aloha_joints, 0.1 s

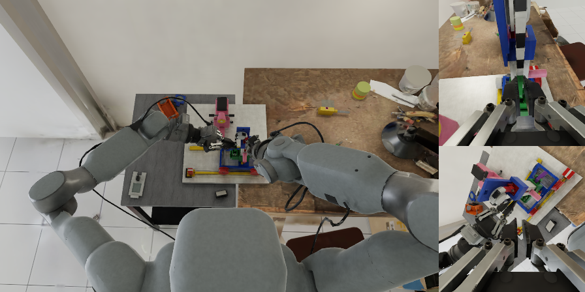R joints -76 -69 57 133 -117 14 18, 395 -69 289, 42 23 -88, -72 -50 -48, 11. L joints 0 -44 48 -89 -50 9 50, 466 -33 159, -3 -87 -49, -100 3 0, 7. Camera -7 4 1229, 40 2 -91, 1 -100 -1
[-0.008, -0.768, 0.836, -1.550, -0.864, 0.149, 0.879, 0.07, -1.325, -1.213, 0.988, 2.324, -2.039, 0.251, 0.306, 0.10]

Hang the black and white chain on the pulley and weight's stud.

[-0.008, -0.769, 0.836, -1.547, -0.866, 0.149, 0.883, 0.20, -1.325, -1.213, 0.988, 2.324, -2.039, 0.251, 0.306, 0.33]
